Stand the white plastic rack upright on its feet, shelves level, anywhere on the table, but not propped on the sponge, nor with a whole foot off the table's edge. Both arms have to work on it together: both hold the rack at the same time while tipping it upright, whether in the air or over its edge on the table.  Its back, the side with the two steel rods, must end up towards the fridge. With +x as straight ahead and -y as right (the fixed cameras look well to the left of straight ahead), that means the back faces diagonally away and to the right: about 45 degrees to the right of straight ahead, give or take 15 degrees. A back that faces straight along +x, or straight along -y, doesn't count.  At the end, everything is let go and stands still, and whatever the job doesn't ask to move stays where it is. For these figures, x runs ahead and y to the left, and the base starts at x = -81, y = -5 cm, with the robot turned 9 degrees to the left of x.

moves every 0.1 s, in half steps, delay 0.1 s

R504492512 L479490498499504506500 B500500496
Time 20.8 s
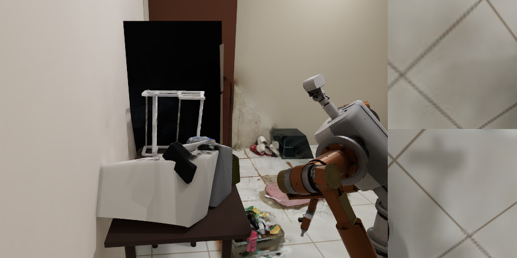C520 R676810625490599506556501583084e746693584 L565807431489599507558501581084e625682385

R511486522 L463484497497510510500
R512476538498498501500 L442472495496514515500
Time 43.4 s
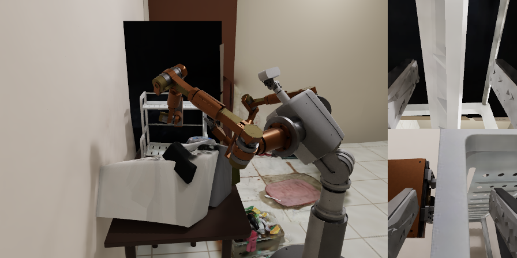C520 R516630666431427500496503600042e602631722 L480615671503504600501400504043e482545547

hold
R513500500500500500533 L499498486500500500533
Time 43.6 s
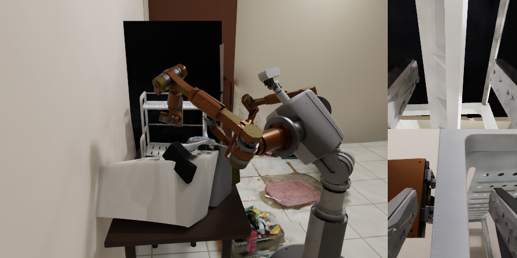C520 R516630666431427500496503600042e602631722 L480615671503504600501400504043e482545547

R524500502500500500533 L499498473500500500533
R535496503500500500513 L498494458500500500513
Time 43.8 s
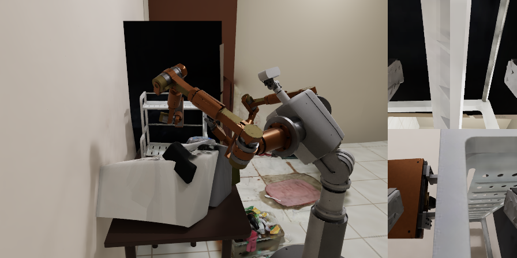C520 R517630666431428500496504600062e602631722 L481615670503504600501400504062e482545546

R544494504 L498490448
R552492505 L496484440
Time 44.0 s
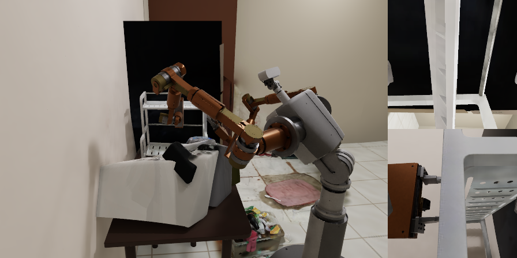C520 R522629666431427500496504600075e604630724 L481614665503503600501400503076e481543542

R561488506 L496478432
R555486506 L496474440
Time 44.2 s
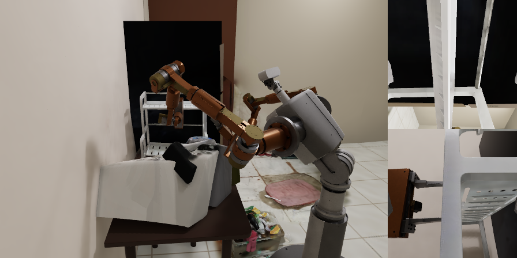C520 R528628667431428500496504600075e606629727 L481612658503504600501400504076e479540537

R546484504 L496470450
R537484502 L498474461
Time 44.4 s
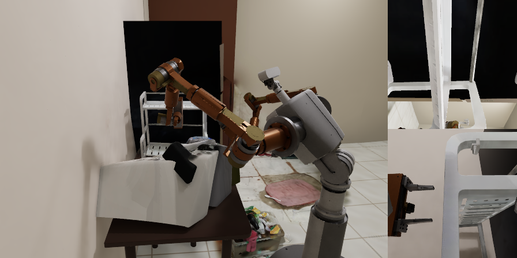C520 R534627667431428500496504600075e608628729 L481609652503504600501400504076e479537532

R528488504 L498478471
R514494502 L499486486
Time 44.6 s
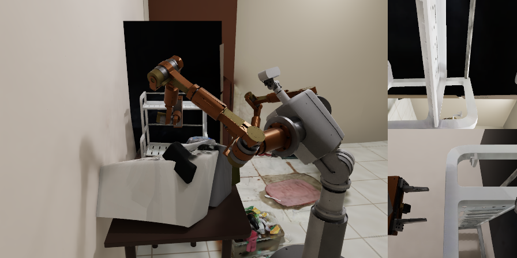C520 R537625668431428500496504600075e609628731 L481607648503503600501400503076e479535528

L498496497
L500500500
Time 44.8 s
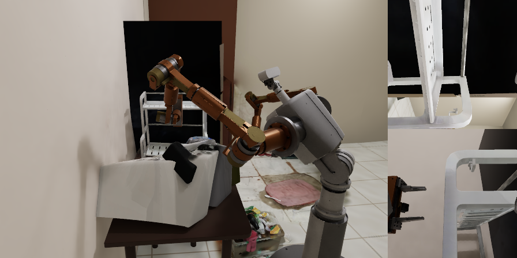C520 R539625668431428500496504600075e610627731 L481605647503503600501400503076e479534526

hold
hold
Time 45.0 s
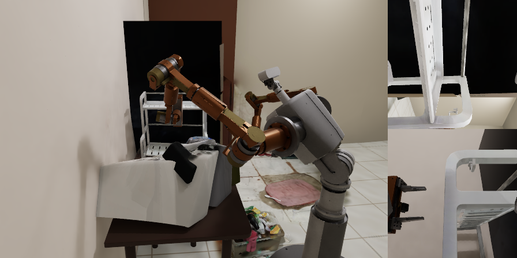C520 R539625668431428500496504600075e610627731 L481605647503503600501400503076e479534526

hold
hold
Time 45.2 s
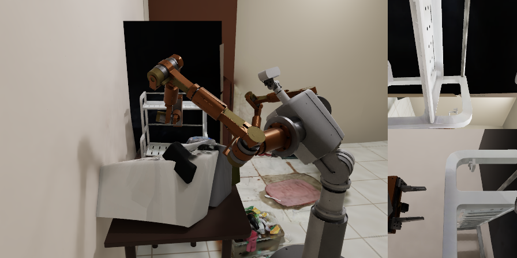C520 R539625668431428500496504600075e610627731 L481605647503503600501400503076e479534526

hold
hold
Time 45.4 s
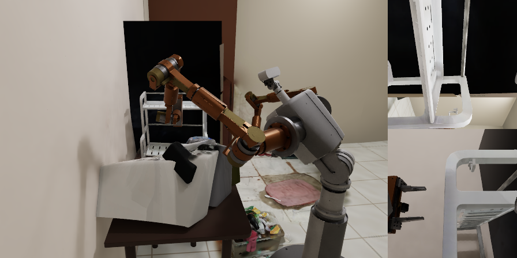C520 R539625668431428500496504600075e610627731 L481605647503503600501400503076e479534526

hold
hold
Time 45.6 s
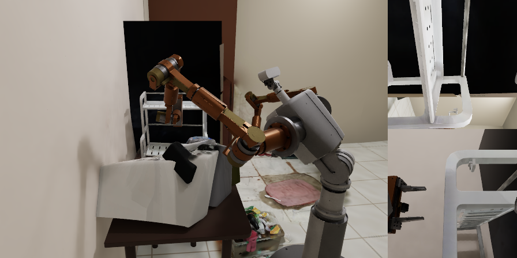C520 R539625668431428500496504600075e610627731 L481605647503503600501400503076e479534526

hold
hold
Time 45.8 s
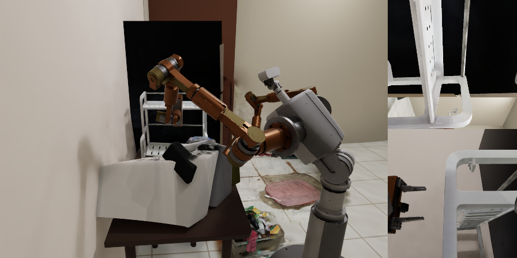C520 R539625668431428500496504600075e610627731 L481605647503503600501400503076e479534526

hold
hold
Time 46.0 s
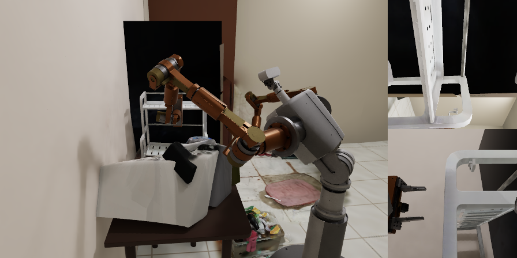C520 R539625668431428500496504600075e610627731 L481605647503503600501400503076e479534526

done
